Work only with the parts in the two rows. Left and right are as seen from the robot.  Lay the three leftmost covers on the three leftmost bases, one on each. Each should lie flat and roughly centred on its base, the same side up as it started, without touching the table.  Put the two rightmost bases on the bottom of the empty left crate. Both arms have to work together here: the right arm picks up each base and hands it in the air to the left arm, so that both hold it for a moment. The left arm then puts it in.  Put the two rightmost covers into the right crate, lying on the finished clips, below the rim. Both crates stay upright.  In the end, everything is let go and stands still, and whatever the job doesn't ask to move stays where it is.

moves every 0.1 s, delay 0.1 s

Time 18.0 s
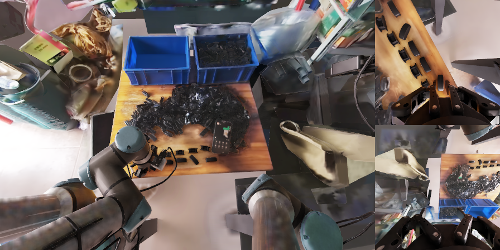C563 R605586335497587549400500494088 L463690297500600500458500409030

L499505501500499500470
L499503500500499500470
L500501500500499500470
hold
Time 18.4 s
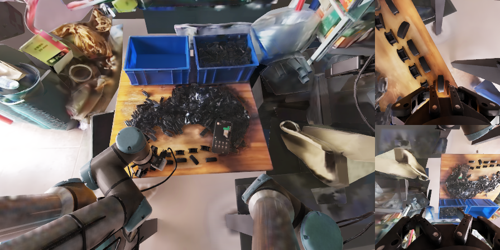C563 R605586335497587549400500494088 L463691297500600500458500409024

L500497500500500500481
L500494500500500500482
L500488500500500500482
L500481501
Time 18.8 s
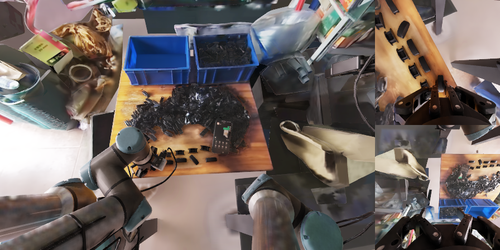C563 R605586335497587549400500494088 L463691297500600500459500409018

L501480501
L501481501
L501486500
L500491500
